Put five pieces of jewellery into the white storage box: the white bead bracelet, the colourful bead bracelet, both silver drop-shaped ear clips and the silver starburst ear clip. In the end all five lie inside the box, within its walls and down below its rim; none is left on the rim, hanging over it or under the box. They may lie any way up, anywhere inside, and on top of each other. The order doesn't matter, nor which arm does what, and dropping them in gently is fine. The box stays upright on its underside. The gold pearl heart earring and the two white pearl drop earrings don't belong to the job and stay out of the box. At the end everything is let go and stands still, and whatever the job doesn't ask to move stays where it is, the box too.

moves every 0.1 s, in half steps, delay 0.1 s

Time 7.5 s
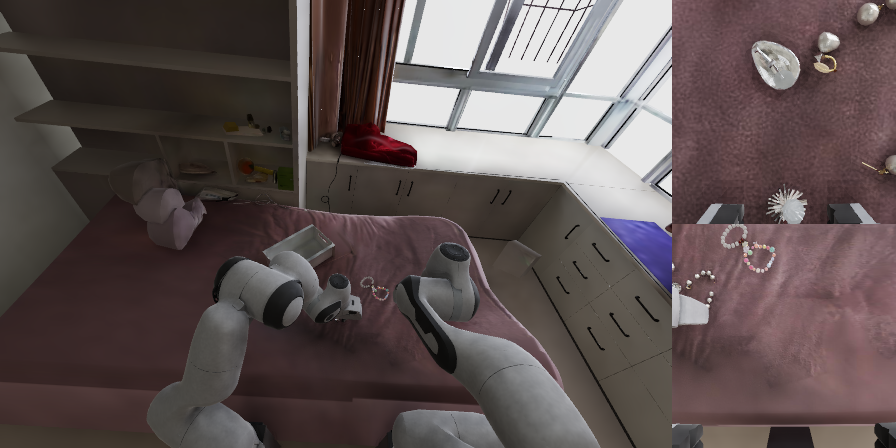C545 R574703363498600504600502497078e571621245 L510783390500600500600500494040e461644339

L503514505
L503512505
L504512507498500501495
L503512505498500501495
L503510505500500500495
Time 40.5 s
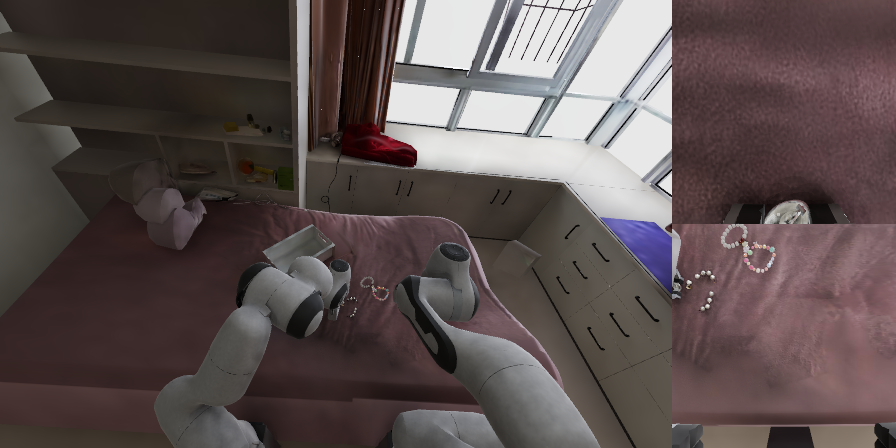C545 R574703363498600504600502497078e571621245 L510786410499600500522500597020e472652339

L498496497500500500495
L498496497500500500508
L498496497
L498496497
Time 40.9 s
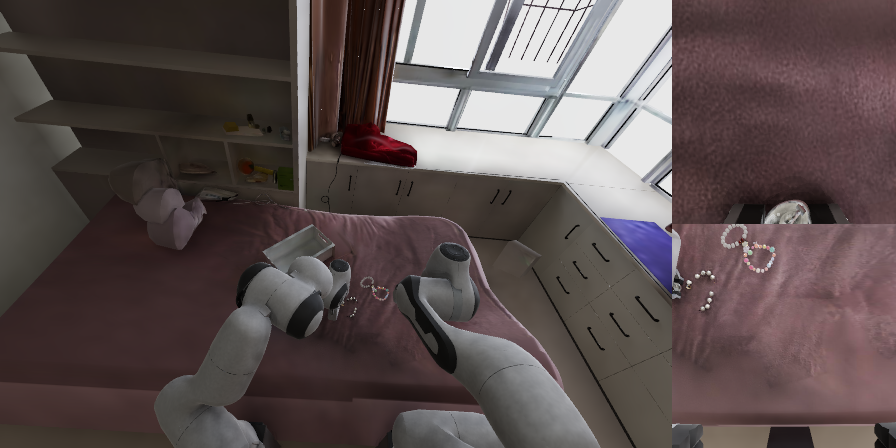C545 R574703363498600504600502497078e571621245 L510786410499600500522500597020e472652339

L498496497
L498496497
L498496497
L498496497
L498496497
L497498495
L498498497
hold
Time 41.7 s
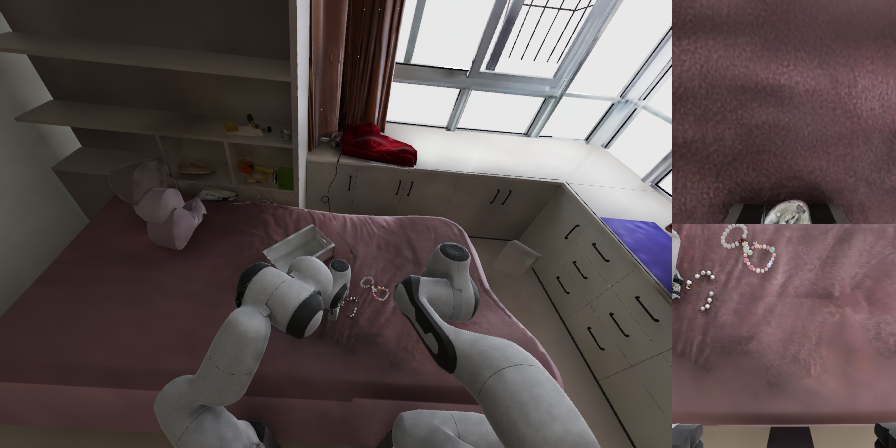C545 R574703363498600504600502497078e571621245 L510785409500600500522500597020e472651338

hold
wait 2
L500484500
L500466500
L495442507500504500500
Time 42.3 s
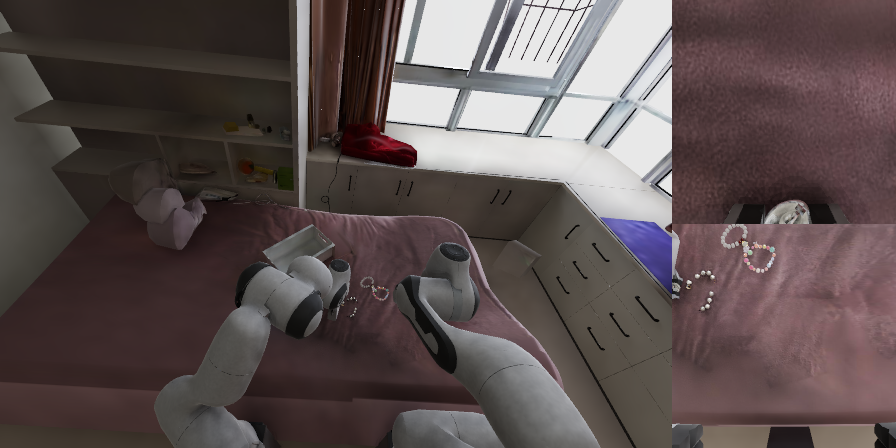C545 R574703363498600504600502497078e571621245 L510784409500600500522500597020e472650338

L487422514498508501500
L474414528497514502500
L462416539497516502500
L451426552499518503500
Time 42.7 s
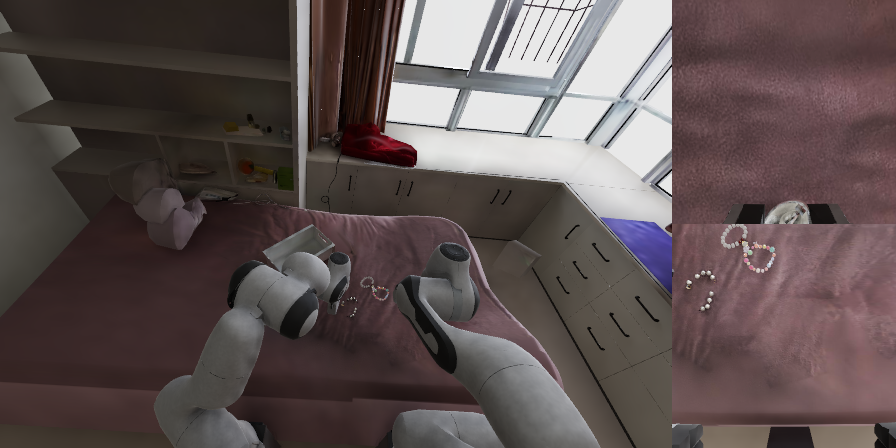C545 R574703363498600504600502497078e571621245 L509773412501600500527500596020e468645336

L446438560499520503500
L446450567498522505500
L448458575498522505500
L451464580499522507500
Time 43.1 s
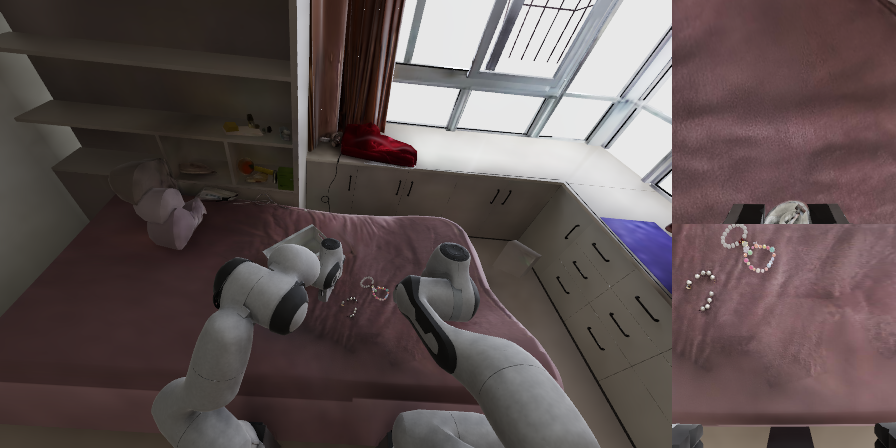C545 R574703363498600504600502497078e571621245 L501764420502600500536500593020e463641335

L451470585501522506500
L451472585501522506500
L450476587498522505500
L451480589498522505500
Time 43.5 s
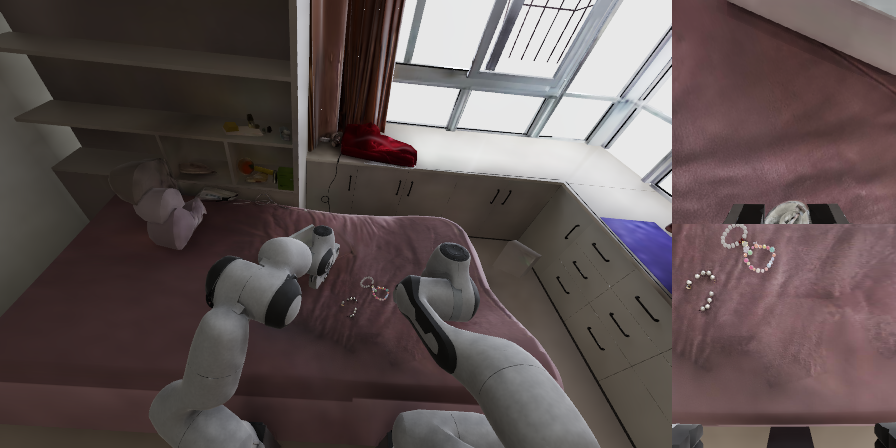C545 R574703363498600504600502497078e571621245 L494757430502600500545499589020e458641338

L451484592498522505500
L453488595499522507500
L453490595499522507500
L454494597499522507500
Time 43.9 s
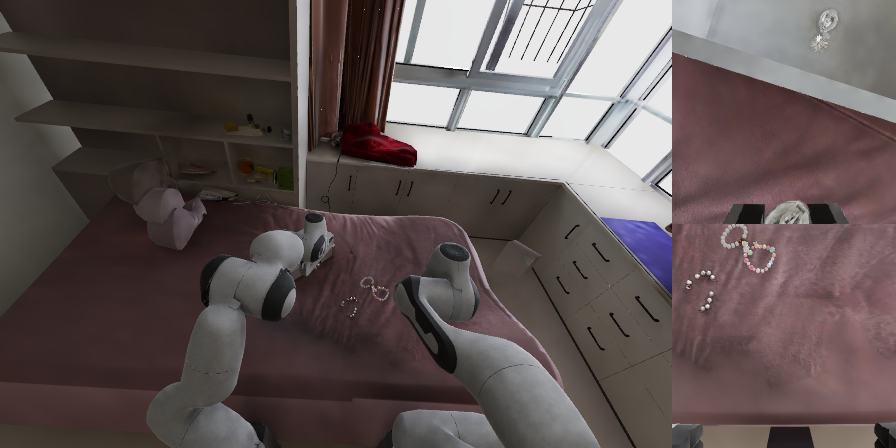C545 R574703363498600504600502497078e571621245 L486752441502600500554499584020e455643341

L454496597498522505500
L453508600498522505500
L449520602498520505500
L452544598499520507500
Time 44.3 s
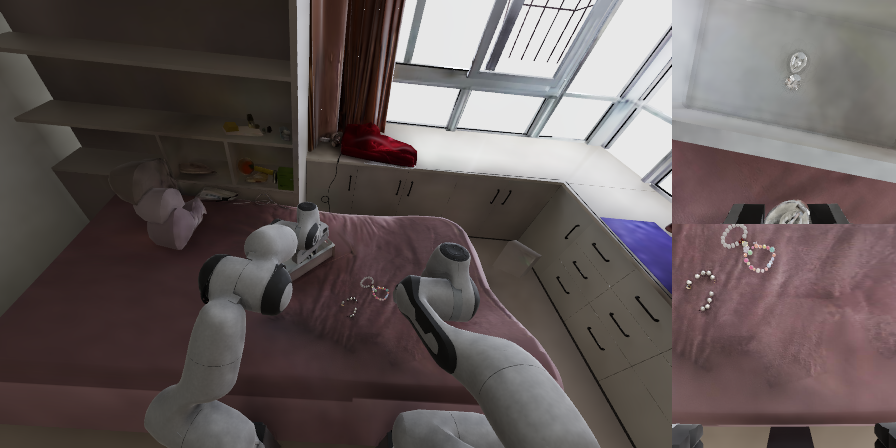C545 R574703363498600504600502497078e571621245 L478749451503600500563498578020e452648346

L456562593499520507500
L465584581499522507500
L471598571498522505500
L479606557498520505500
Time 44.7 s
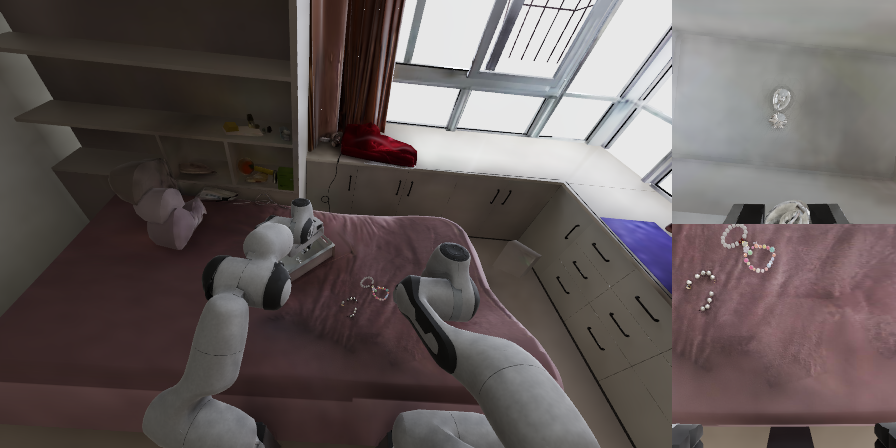C545 R574703363498600504600502497078e571621245 L472756460502600500570499571020e450657352

L485604547499516507500
L490584540501510506500
L493570536503506505500
L496558534505504504500
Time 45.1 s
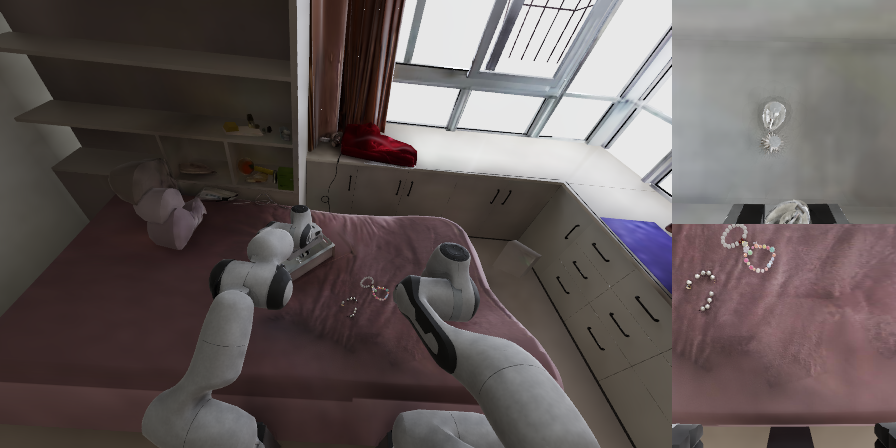C545 R574703363498600504600502497078e571621245 L471768463502600497575500567020e449666357

L495552532505502504500
L494548531505502504500
L493540529505502504500
L494538526506502506500
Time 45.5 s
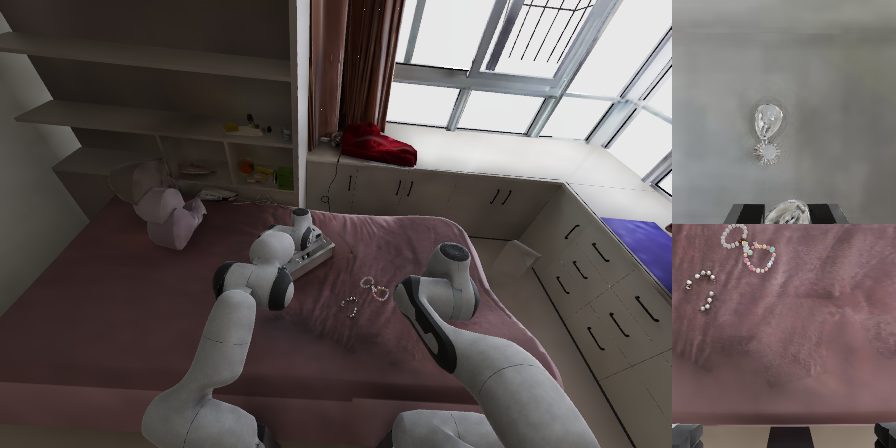C545 R574703363498600504600502497078e571621245 L471773464502600497575501566020e449671359

L494536526506502506500
L494536526507502505500
L493538525506500503500
L495540524506500503500
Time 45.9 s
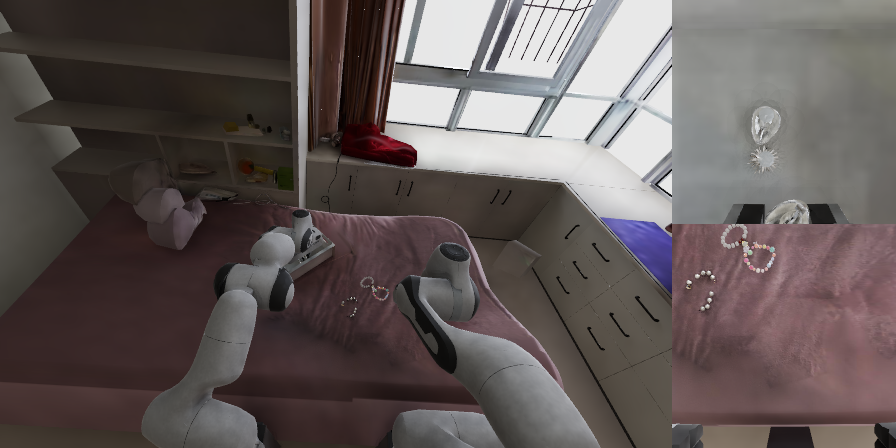C545 R574703363498600504600502497078e571621245 L471775464502600497575501566020e450673359

L495536524505500504500
L495530524505500504517
L495524524505500504517
L495520524505500504512
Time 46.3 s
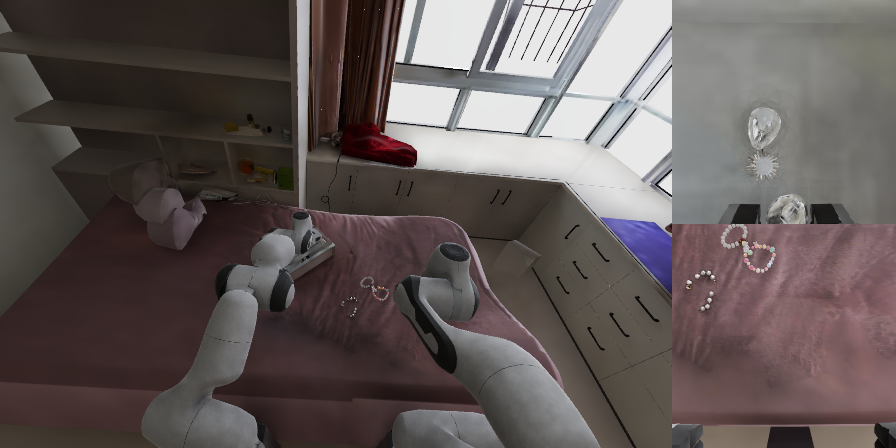C545 R574703363498600504600502497078e571621245 L471777464502600497575501566036e450674360

L496518521505500504500
L496518521505500504500
L496516518505500504500
L498510517
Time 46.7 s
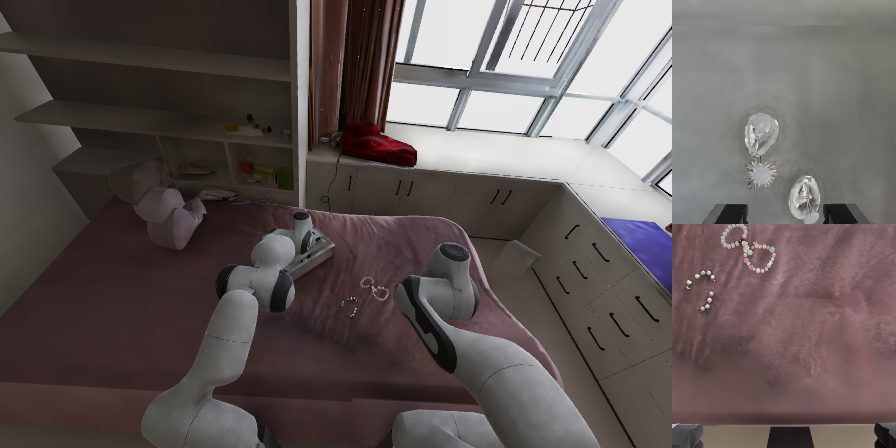C545 R574703363498600504600502497078e571621245 L470779465500600498576501565036e449676360

L501504513
L502498508
L502494503
L502494499
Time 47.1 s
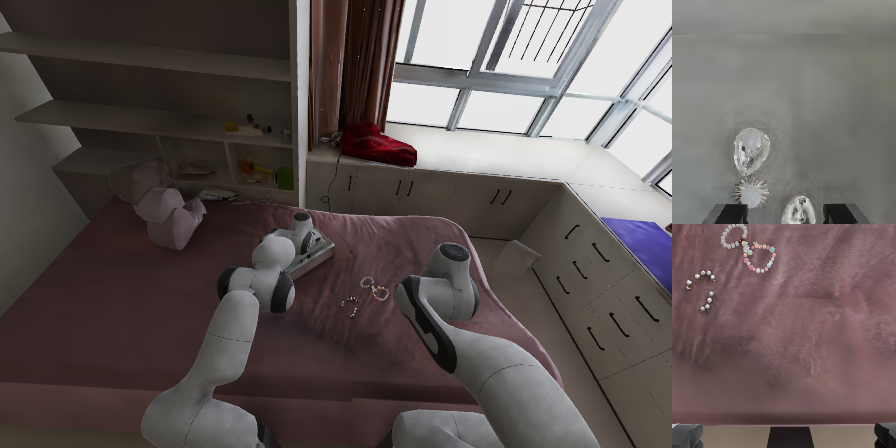C545 R574703363498600504600502497078e571621245 L470780467500600499576501565036e449679361

L501496497
L500498496
L500498496
L500498496
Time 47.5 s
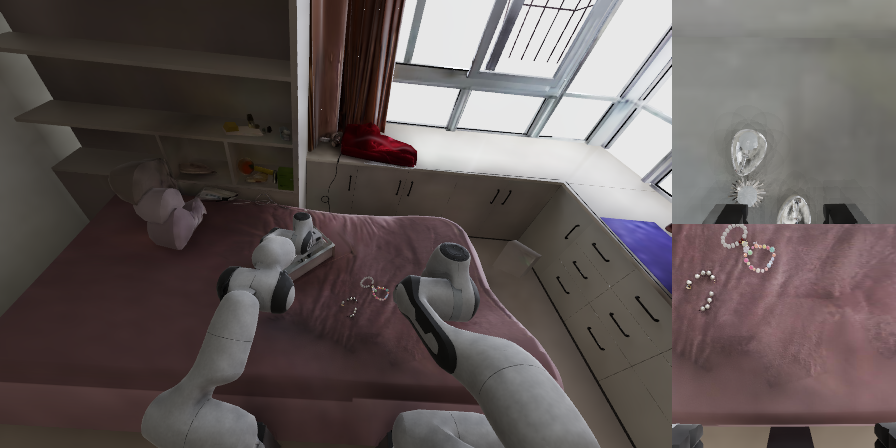C545 R574703363498600504600502497078e571621245 L470780467500600500575500566036e449678361

L500498496
L500498496
L500498496
L500498496
L500498496
L500474496
L500450496
L505422493
L508402486
L518396474496496500500
L526396465494492501500
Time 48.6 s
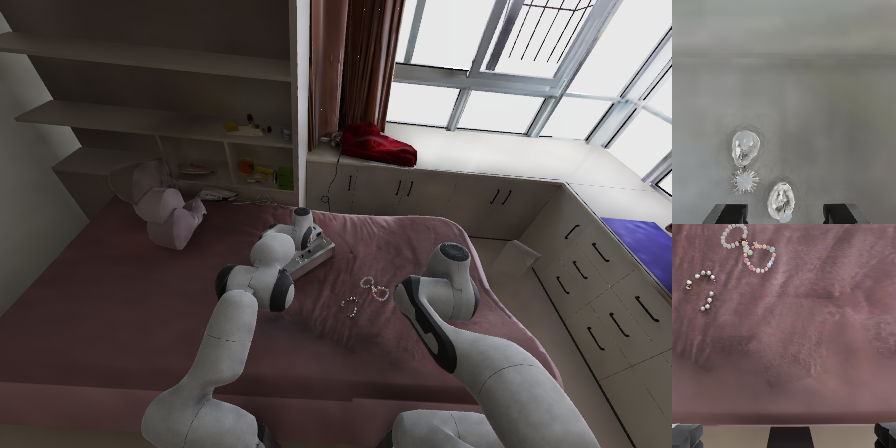C545 R574703363498600504600502497078e571621245 L472769469500600502575498566036e450673359

L540408452494490501500
L549420445494490501500
L561442436494490501500
L567456431494488501500
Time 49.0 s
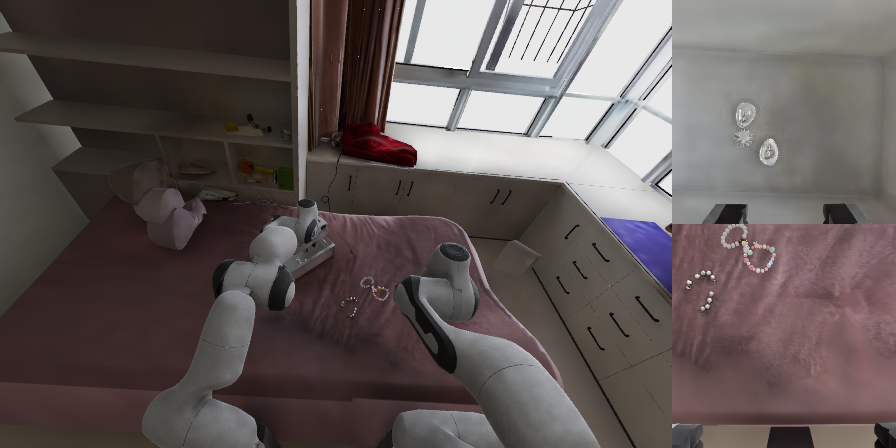C545 R574703363498600504600502497078e571621245 L479757465501600503572497570036e452664355

L570474429494488501500
L571486430494488501500
L571496435496488500500
L570502440498486501500
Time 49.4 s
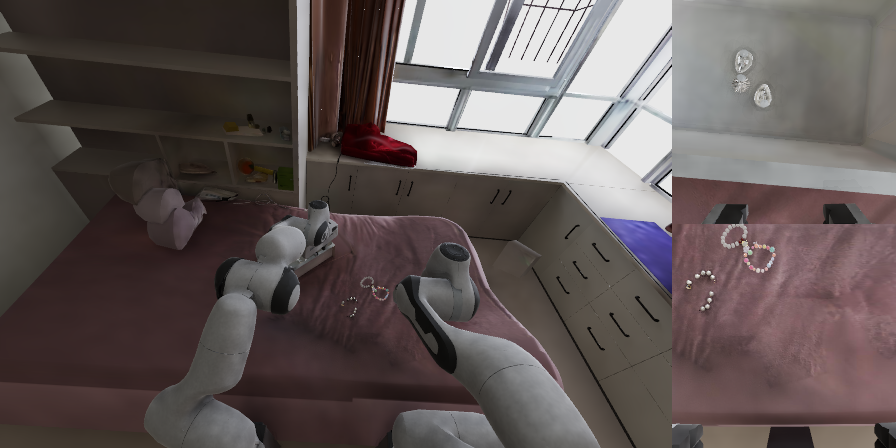C545 R574703363498600504600502497078e571621245 L492754456501600500568499573036e457658351

L571506442500486500500
L572506444500486500500
L570506445500486500500
L571504446502486499500
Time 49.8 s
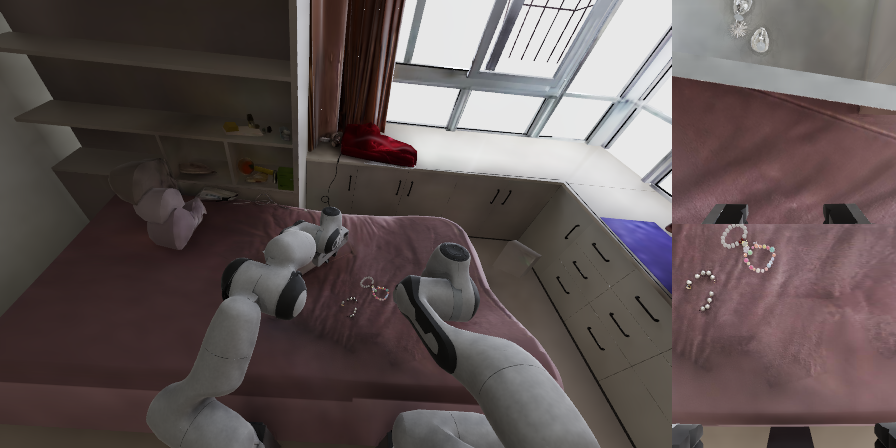C545 R574703363498600504600502497078e571621245 L505756449500600500563500577036e462656348

L569502447502488499500
L569502447502488499500
L569502447500486500500
L570504449500486500500
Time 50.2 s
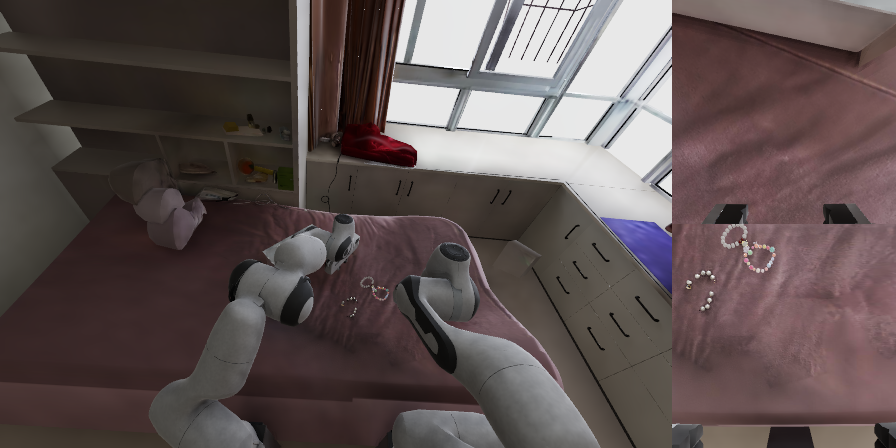C545 R574703363498600504600502497078e571621245 L517758441501600501559499581036e467656345

L571504451502486499500
L571504451502486499500
L572506453502486499500
L572508453502486499500
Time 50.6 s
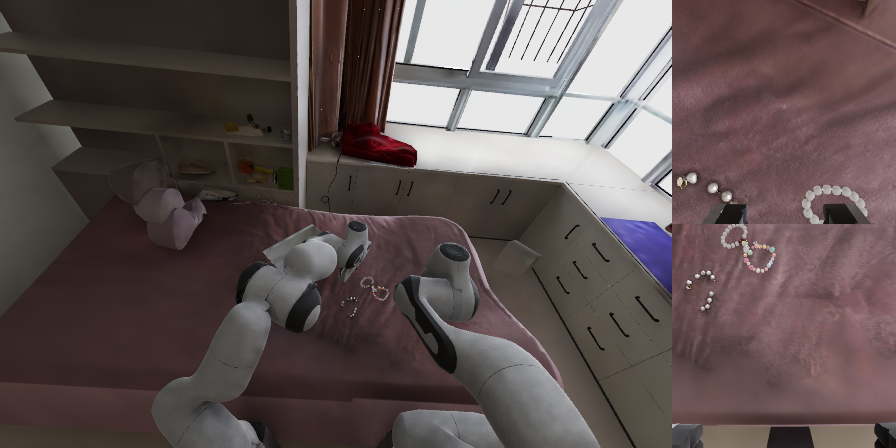C545 R574703363498600504600502497078e571621245 L529759433501600501554499584036e472656342

L573510454502486499500
L572514457501486497500
L573518459501486497500
L575524462501486497500
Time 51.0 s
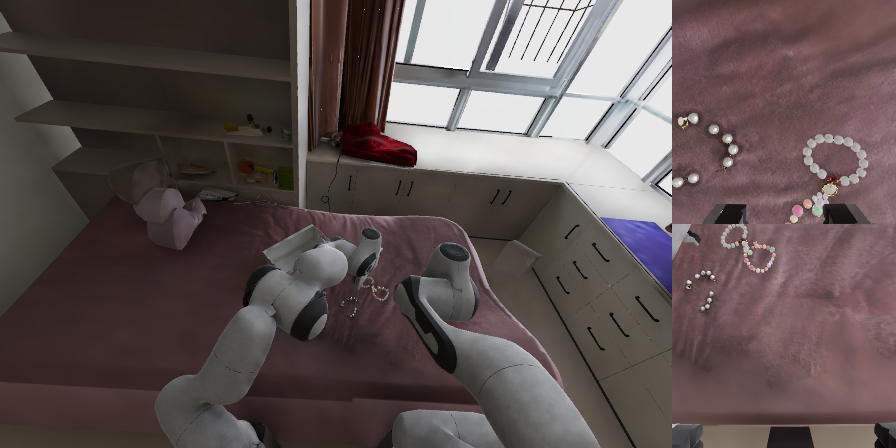C545 R574703363498600504600502497078e571621245 L541760425501600501549498587036e476656339

L552522478502490499500
L550526483502490499500
L545526491501490497500
L547526494501490497500
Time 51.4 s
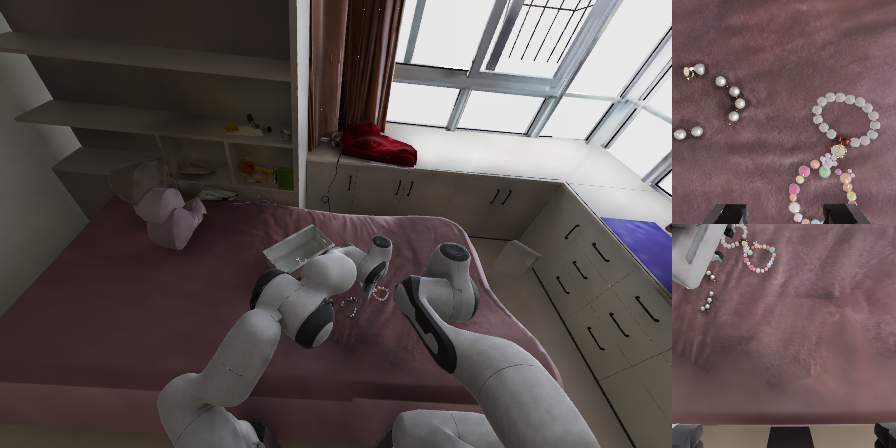C545 R574703363498600504600502497078e571621245 L549762419501600502546498589036e480657336

L538522499501492497500
L534526504501494497500
L527528508501494497500
L524530510501494497500
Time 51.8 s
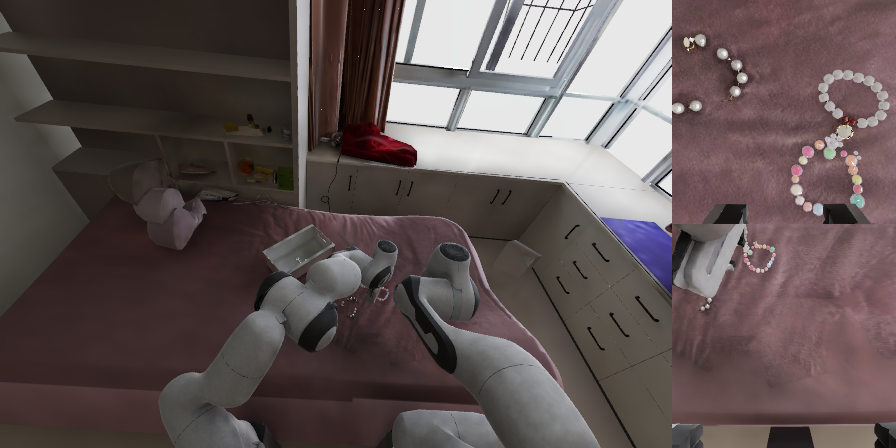C545 R574703363498600504600502497078e571621245 L553764417501600502544498590036e482659336

L522528511
L521528509
L521526509
L521524509
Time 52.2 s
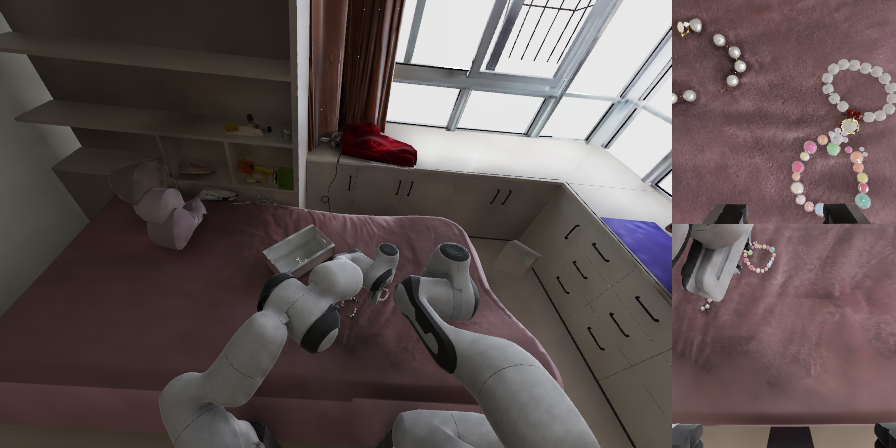C545 R574703363498600504600502497078e571621245 L554767416501600502543498590036e483661336

L521522509
L518518511
L514514513
L512510514
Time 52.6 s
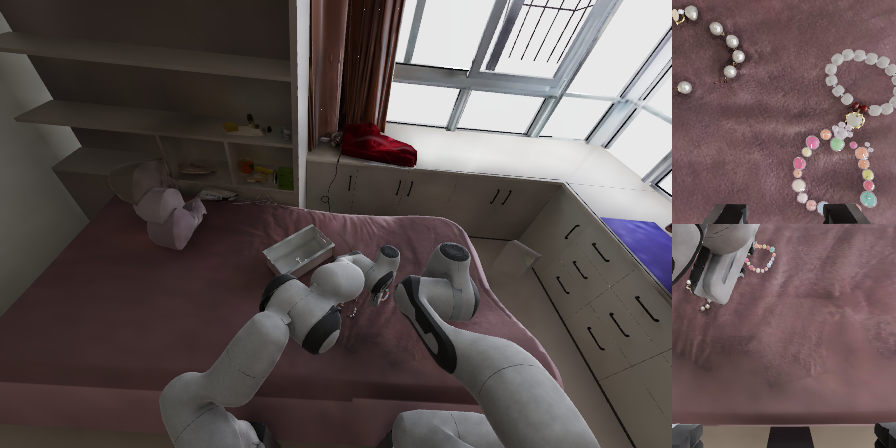C545 R574703363498600504600502497078e571621245 L555769415501600502543498590036e484663336

L512508514
L511508512
L508506507
L504504503
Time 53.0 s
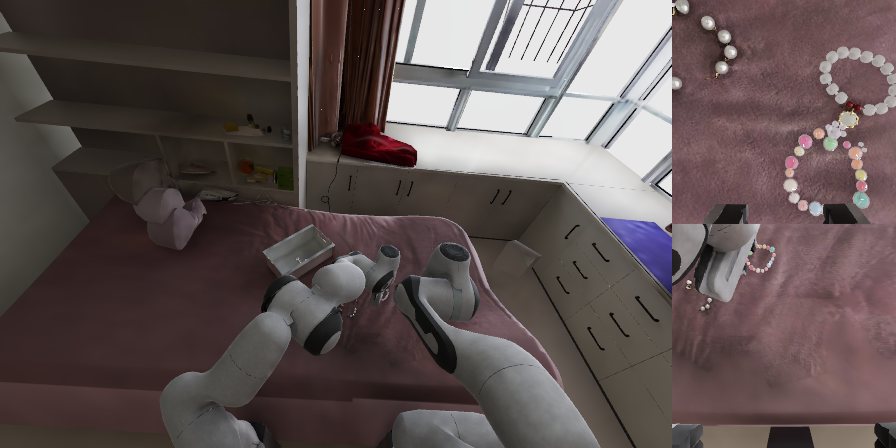C545 R574703363498600504600502497078e571621245 L557770417502600502541497591036e485664336

L501502502
hold
L497496499
L496496497
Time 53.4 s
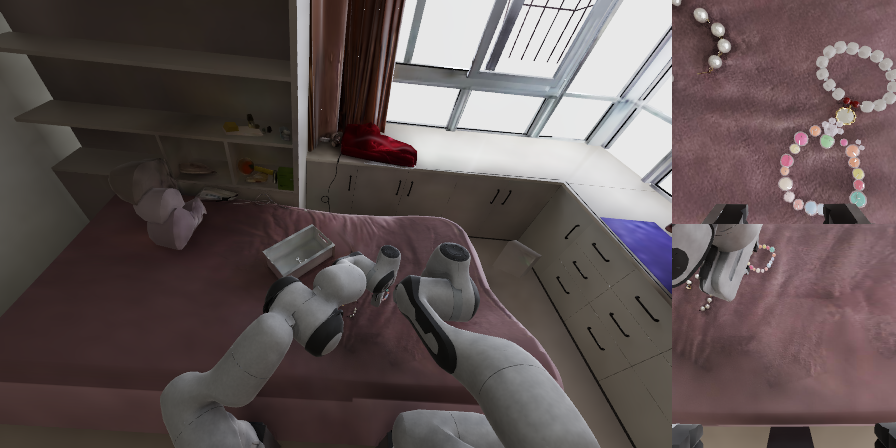C545 R574703363498600504600502497078e571621245 L557771417502600503541497591036e486666337

L496498497
L496498497
L496498497
L496498497
L496498497
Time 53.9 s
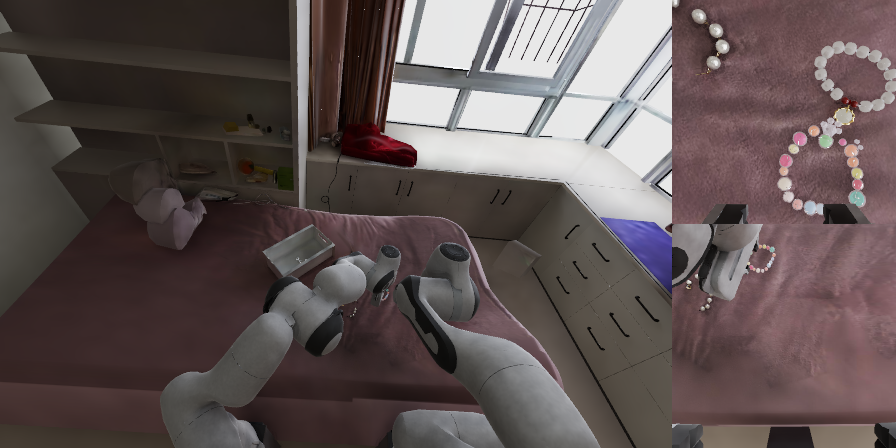C545 R574703363498600504600502497078e571621245 L557771418502600503541497591036e486666337

L501516502497500502500
L505536509
L506534510
L507544512497500502500
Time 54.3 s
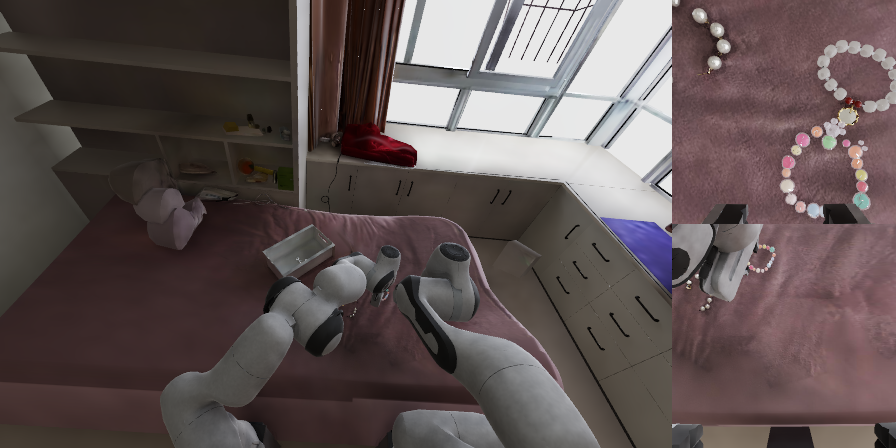C545 R574703363498600504600502497078e571621245 L557773417502600502542498591036e486667337

L506548510
L506538510
L507534508
L507528508498500501500
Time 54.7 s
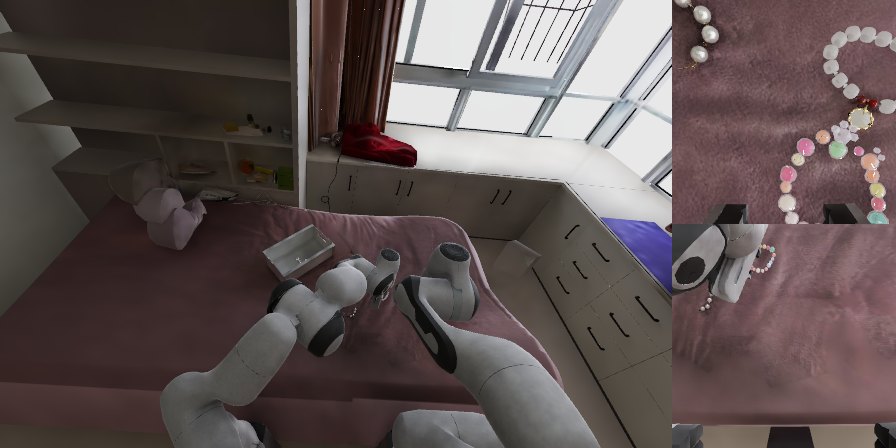C545 R574703363498600504600502497078e571621245 L557778418500600501542499591036e487672338

L507524508
L507522508
L504520507
L503520505
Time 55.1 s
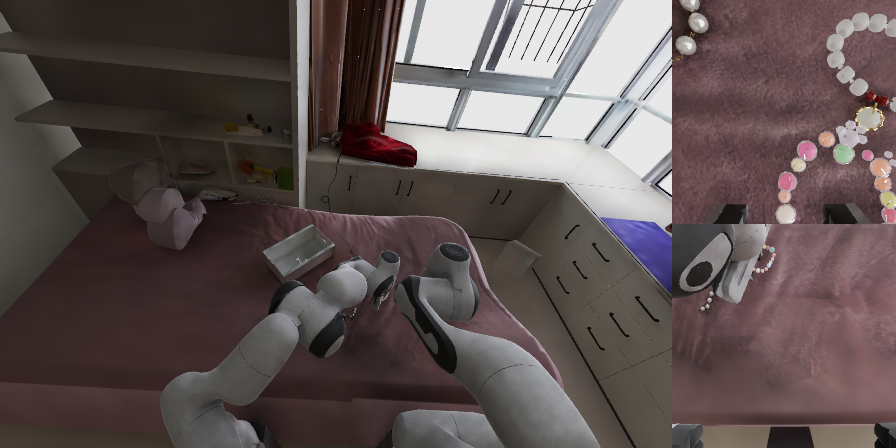C545 R574703363498600504600502497078e571621245 L557781418500600500542500591036e488674339

L502518503
L502518503
L502516503
L502516503498500501500
